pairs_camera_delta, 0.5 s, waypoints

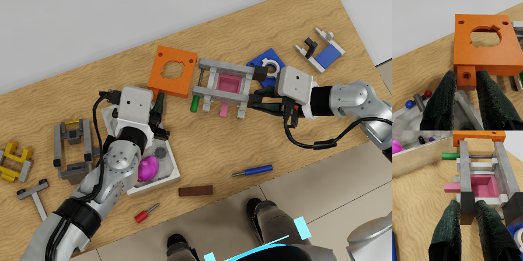R 113 -54 876, -85 -4 52, 20 -95 26, 14. L -79 -59 882, 19 -67 71, 97 22 -6, 18. Camera 951, 0 -26 -97

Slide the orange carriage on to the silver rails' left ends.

R: grip=-14 | L: position x=+2 y=-2 z=-3 rotation rx=+1.2 ry=-0.3 rz=-1.5 grip=-18
